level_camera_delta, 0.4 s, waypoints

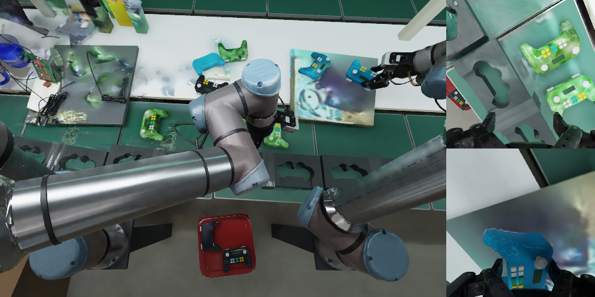R 582 636 528, -27 89 38, -61 15 -78, 72. L 127 609 230, 17 98 -10, 56 -2 83, 88. Camera 757, 0 94 33, 100 0 0

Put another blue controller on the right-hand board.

R500500500500500500459 L532503711496464494499
